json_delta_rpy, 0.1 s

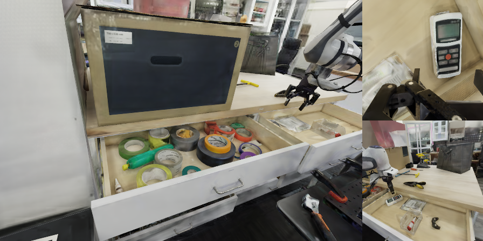R 515 -171 -1, 13 13 -98, 56 81 18, 75. Camera 33 704 313, 78 -41 -48, -42 -90 9

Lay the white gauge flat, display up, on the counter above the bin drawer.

{"arm": {"position": {"x": 2.4, "y": 4.8, "z": -9.3}, "rotation": {"roll": -0.1, "pitch": -0.2, "yaw": 0.8}, "grip": 0.86}}
